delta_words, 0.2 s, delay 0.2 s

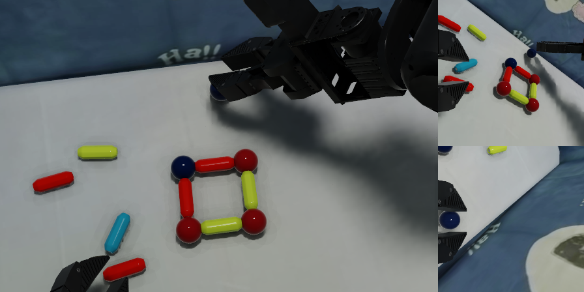R 10 699 424, -59 74 31, 48 1 88, 30. L -131 697 145, 27 58 76, 60 52 -61, 30. Camera 761, 0 91 41, 100 0 0

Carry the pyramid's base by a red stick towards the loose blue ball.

R left 14 up 4 near 25 tipnear 2 ccw 10 tipleft 3 close 1 L right 0 open 1
